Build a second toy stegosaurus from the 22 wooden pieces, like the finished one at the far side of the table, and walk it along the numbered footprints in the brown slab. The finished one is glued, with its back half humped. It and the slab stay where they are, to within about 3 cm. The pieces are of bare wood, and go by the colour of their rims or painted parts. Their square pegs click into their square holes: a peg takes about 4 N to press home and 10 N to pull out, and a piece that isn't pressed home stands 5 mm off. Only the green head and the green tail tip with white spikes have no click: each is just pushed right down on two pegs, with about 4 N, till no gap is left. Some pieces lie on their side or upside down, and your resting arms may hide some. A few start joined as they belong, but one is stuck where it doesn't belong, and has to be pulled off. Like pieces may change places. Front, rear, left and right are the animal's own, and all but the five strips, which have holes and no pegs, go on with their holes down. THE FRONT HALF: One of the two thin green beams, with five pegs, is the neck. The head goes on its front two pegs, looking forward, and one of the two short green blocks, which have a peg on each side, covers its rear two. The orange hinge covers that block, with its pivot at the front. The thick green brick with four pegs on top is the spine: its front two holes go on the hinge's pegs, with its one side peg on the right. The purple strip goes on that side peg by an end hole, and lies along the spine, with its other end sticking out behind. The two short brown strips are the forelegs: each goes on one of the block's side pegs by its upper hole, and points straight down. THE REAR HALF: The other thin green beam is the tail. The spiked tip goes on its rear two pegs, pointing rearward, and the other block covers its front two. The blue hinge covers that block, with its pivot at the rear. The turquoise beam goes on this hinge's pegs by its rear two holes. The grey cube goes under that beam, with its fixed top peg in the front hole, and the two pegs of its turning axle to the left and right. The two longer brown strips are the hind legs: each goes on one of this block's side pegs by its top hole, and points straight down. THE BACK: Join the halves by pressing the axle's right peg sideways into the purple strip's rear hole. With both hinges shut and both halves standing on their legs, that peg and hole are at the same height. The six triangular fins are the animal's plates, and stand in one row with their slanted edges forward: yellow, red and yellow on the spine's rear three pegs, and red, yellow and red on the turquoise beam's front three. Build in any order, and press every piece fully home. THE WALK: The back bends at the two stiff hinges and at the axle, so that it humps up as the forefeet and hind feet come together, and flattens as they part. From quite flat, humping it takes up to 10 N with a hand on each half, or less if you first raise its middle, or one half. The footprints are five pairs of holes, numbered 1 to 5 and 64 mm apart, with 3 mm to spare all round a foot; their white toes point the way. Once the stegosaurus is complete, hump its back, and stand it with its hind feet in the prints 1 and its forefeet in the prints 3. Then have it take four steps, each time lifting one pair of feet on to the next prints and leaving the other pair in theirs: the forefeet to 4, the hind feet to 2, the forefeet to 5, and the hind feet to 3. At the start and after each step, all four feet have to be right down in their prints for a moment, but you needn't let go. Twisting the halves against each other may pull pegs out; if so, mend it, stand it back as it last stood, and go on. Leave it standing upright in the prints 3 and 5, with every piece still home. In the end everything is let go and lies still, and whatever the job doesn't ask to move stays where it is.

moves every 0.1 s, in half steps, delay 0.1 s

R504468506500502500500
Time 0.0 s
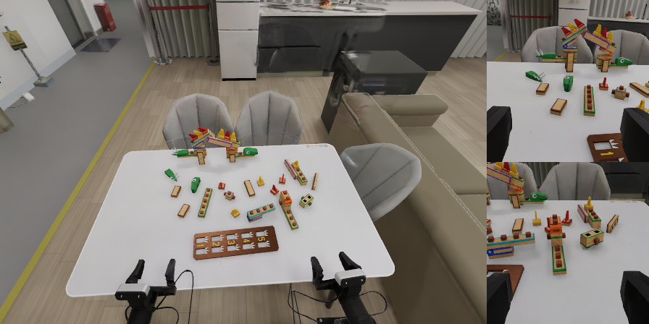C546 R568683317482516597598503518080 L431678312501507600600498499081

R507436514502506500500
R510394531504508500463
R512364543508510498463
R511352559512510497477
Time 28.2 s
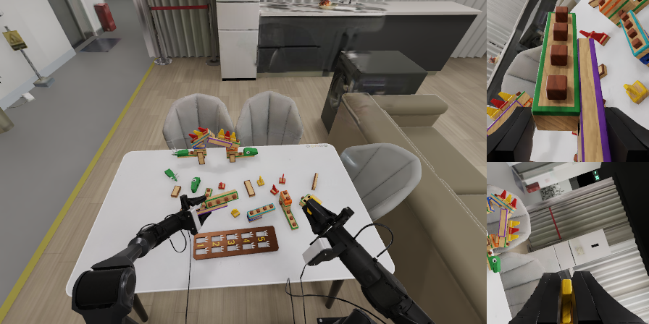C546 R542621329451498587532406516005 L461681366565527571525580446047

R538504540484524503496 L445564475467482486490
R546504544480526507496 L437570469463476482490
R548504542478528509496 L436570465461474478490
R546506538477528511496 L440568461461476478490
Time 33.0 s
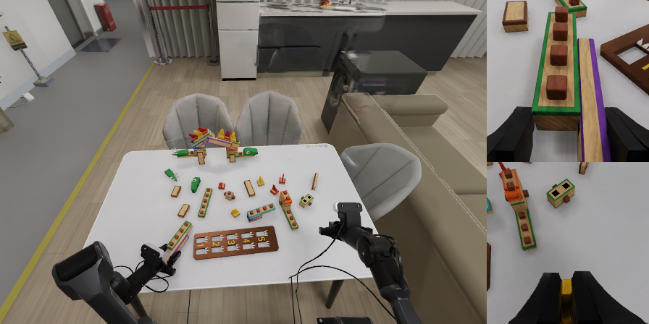C546 R576669339499574567600500500005 L427723339539549578589502455047

L498504498
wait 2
L500502498498500500535
L500502498500500500535
R481482519504494502496 L498498492500500500529
R464466536508486504496 L497496488498502500509
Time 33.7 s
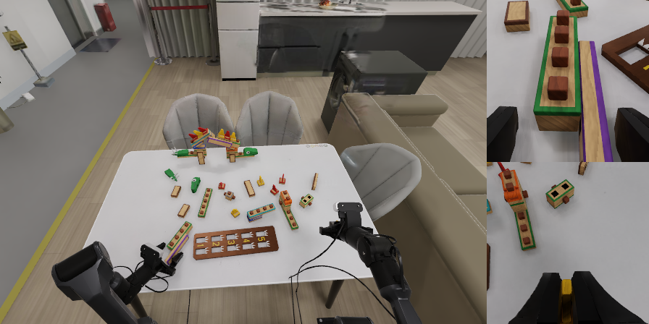C546 R576668339499574568600500500005 L426723339538549578589501455080

R464472534508488504496 L501496488
R456476542510486506496 L497492486
R447478549511484511496 L493486484
R437472561513482513496 L489482481
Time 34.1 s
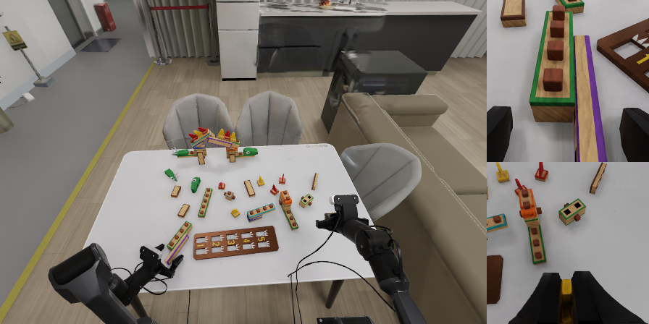C546 R570663346493570571600502508005 L426723336540551576589501453080

R452480544510486508496 L491482490
R450478544512486509496 L490478494
R444474547513486511496 L490474494506498498500
R433468557515482513496 L489470489508496496500
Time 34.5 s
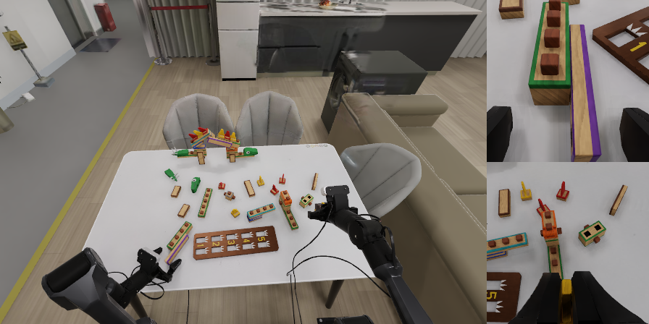C546 R562659354484565574598506517005 L425723332540553575588501452080

R450476540511488511496 L492470498508496494500
R448474539513488511496 L492468498508498494500
R440472543515488513496 L490466496508498494500
R429464551519486513496 L488466491508496494500
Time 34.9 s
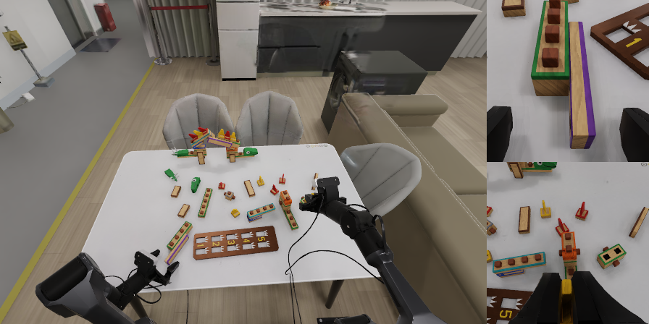C546 R554657361475559577597509524005 L423721330540553575588502452080

R425462552519486515496 L489466489508496494500
R423460552521488515496 L491468490508496494500
R423460552521488517496 L490468492508498494500
R421458548521490517496 L480462491506494500500
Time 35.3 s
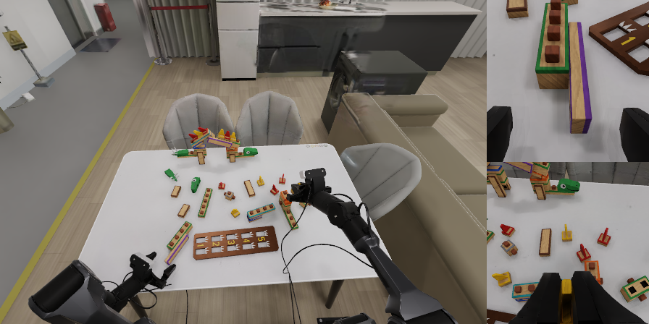C546 R542654370466551579594512532005 L422719326539553575588502452080

R421458548521492517496 L470456492506490504500
R422456546521492517496 L462454492506488508500
R422458544523494519496 L454458502503486512500
R422456540523496519496 L447462513501484516500
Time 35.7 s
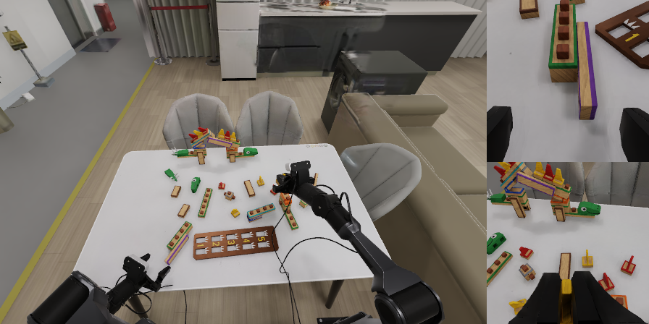C546 R530652379459542581591515538005 L417715323533557576589509455080

R422456538523496519496 L441462523501482520500
R422458536521498517496 L434458531503480522500
R422458534521500519496 L434454537505480522500
R422460532521502517496 L434452541507478520500
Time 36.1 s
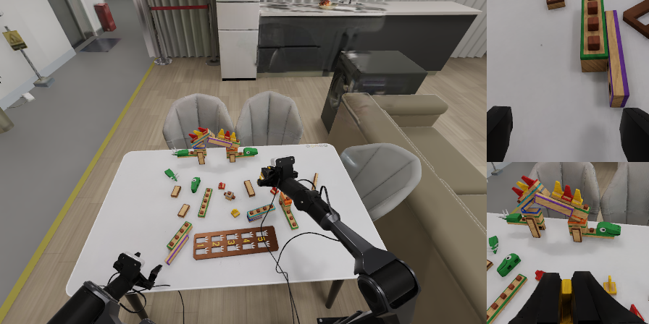C546 R516652387455533583589517542005 L408711325519563575589521460080

R420464528521506517496 L432444545511474521500
R423466524521508515496 L432438547513472521500
R427470520519510515496 L431432549515472521500
R429476512517510513496 L433426549517470519500
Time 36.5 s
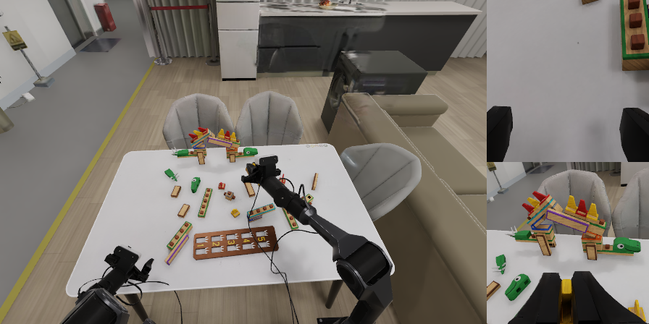C546 R502655394456524586589520540005 L399706329503564576588534468080

R428484506517510511496 L433420549519470519500
R430486504516512509496 L436416547521468517500
R432492497514512507496 L440412545521468515500
R434494489514512505496 L444406543523466515500
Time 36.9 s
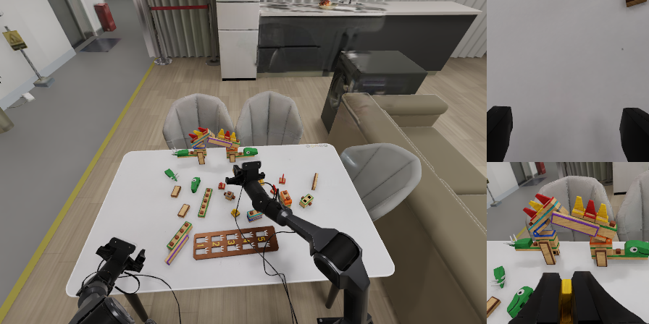C546 R490663397462520590592521534005 L391699334486561578586546480080

R437494485512512503496 L446404541523466515500
R441496477512512501496 L452400536523466511500
R443500473510512499496 L458398532524464507500
R445498469510510499496 L464396530524464505500
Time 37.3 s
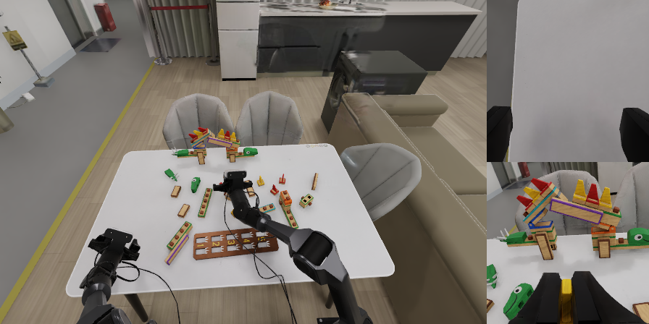C546 R481675396472520594595518525005 L385689338469554578583555495080

R450500465508510498496 L481402523522466497500
R452500462508508496496 L495408518521466489500
R454498460508508496496 L507412514519468485500
R464472468510502499496 L505428514519476487500
